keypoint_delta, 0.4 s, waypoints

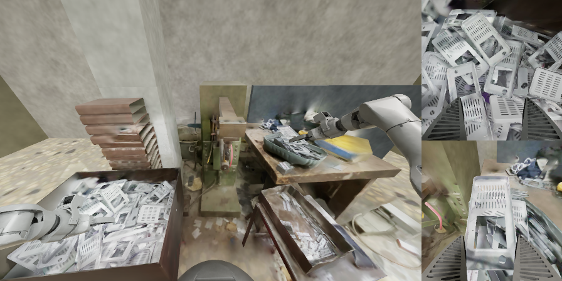R 555 387 663, -11 72 68, 99 3 13, 96. L -526 616 287, -14 90 42, 95 0 32, 113. Base. Camera 1405, 0 50 86, 100 0 0

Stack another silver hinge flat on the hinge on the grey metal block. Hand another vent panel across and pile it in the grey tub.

R535526510546498523510501482 L453523484470503515488501455 B500500500
